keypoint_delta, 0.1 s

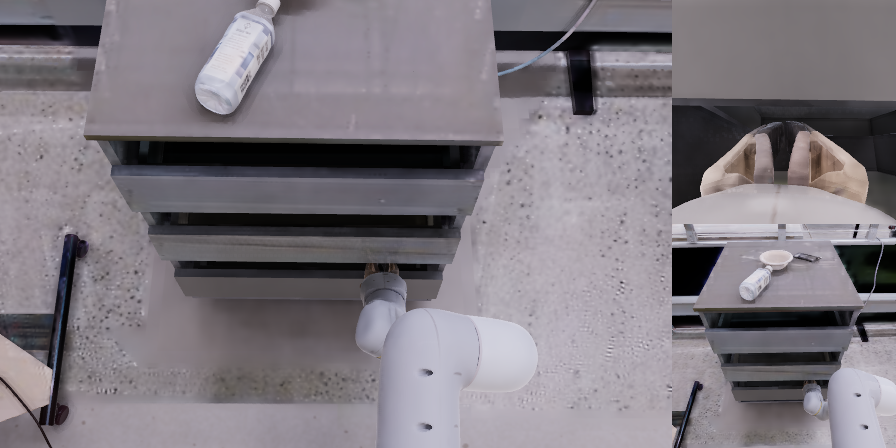R 94 1465 561, -1 55 84, -100 1 -1, 0. Camera 1693, 0 92 40, 100 0 0

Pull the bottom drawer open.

R502505501500503498500502498
